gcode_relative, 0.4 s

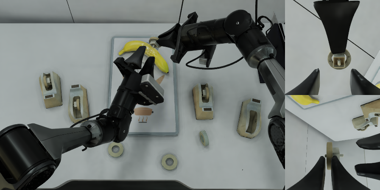R 455 -45 230, 27 75 -61, -93 36 2, 7. L 416 -2 216, 93 -35 0, -21 -55 -81, 37. Camera 5 1 875, 41 1 -91, 1 -100 0

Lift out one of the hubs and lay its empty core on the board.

T1 G91 G1 X0.3 Y0.1 Z-1.8 A0.1 B0.5 C-0.3 S0.0
T2 G91 G1 X5.2 Y-3.7 Z-1.2 A0.3 B0.1 C-0.4 S36.1
